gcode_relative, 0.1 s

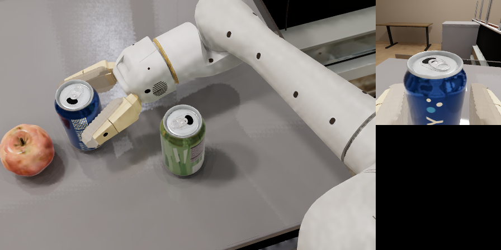R 613 49 70, -17 97 -18, 99 17 0, 85. Camera 192 10 675, 49 -17 -85, -32 -95 0

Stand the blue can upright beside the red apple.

G91 G1 X0.6 Y-3.6 Z3.5 A0.0 B0.0 C0.0 S103.8
